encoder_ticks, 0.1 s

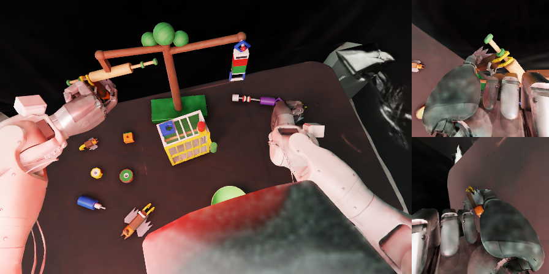R joints 20 -35 61 100 127 45 26, 455 -345 78, 23 -85 -48, -96 -26 0, 38, tips -46 -74 199, -42 -119 199, -23 -78 100, -3 -80 92, 15 -86 82. L joints 56 -47 47 76 145 -48 11, 610 211 237, 95 -16 -29, -11 -98 15, 41, tips -46 77 196, -45 126 197, -19 78 98, 0 79 93, 19 85 82. Camera 190 34 806, 35 -10 -93, -27 -96 0
2278,1650,2742,3191,3489,2563,2342,38,-46,-74,199,-42,-119,199,-23,-78,100,-3,-80,92,15,-86,82,2687,1509,2580,2918,3698,1504,2171,41,-46,77,196,-45,126,197,-19,78,98,0,79,93,19,85,82

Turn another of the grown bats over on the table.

2286,1671,2730,3182,3475,2575,2327,37,-46,-74,199,-43,-119,199,-23,-78,100,-3,-80,92,15,-86,82,2671,1487,2584,2952,3711,1515,2173,44,-46,77,196,-45,126,197,-19,78,98,0,79,93,19,85,82
